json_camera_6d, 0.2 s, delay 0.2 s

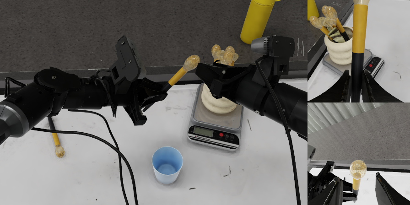R 103 -59 524, -63 -44 65, 74 -8 66, 38. L 11 -21 606, 83 0 56, 33 81 -49, 12. Camera 717, 0 -59 -81
{"right": {"position": [0.103, -0.059, 0.524], "rotation": [0.237, -0.896, -0.376, 0.743, -0.082, 0.664], "gripper": 0.038}, "left": {"position": [0.011, -0.021, 0.606], "rotation": [0.452, -0.593, -0.667, 0.329, 0.805, -0.493], "gripper": 0.012}}

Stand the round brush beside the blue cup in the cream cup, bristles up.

{"right": {"position": [0.089, -0.050, 0.526], "rotation": [0.208, -0.917, -0.340, 0.713, -0.096, 0.695], "gripper": 0.038}, "left": {"position": [0.018, -0.032, 0.590], "rotation": [0.411, -0.592, -0.693, 0.327, 0.805, -0.494], "gripper": 0.000}}
